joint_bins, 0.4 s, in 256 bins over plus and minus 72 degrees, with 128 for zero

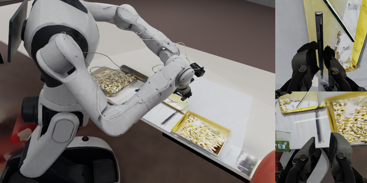R joints -46 -61 65 -94 -35 4 84, 506 -139 211, 34 46 -82, 48 -83 -27, 24. L joints 0 -84 40 -44 -9 -16 -42, 552 115 51, 17 -9 -98, -82 -56 -9, 9. Camera 133 -999 858, 14 81 -57, 99 -17 0

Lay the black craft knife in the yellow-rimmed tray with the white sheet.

128 128 128 128 128 128 128 50 133 124 128 136 129 126 129 0
